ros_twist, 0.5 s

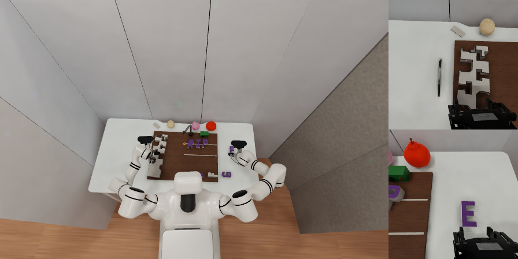R 415 -310 64, 42 -1 -91, -3 -100 0, 54. L 386 267 107, 35 2 -94, 7 -100 0, 61. Camera -140 -18 1452, 48 0 -88, 3 -100 1

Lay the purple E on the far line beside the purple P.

right_twist: {linear: {x: 0.035, y: 0.003, z: -0.078}, angular: {x: 0.00, y: 0.00, z: -0.02}}
right_gripper: {position: 0.051}
left_twist: {linear: {x: 0.000, y: 0.000, z: 0.000}, angular: {x: 0.00, y: 0.00, z: 0.00}}
left_gripper: {position: 0.062}
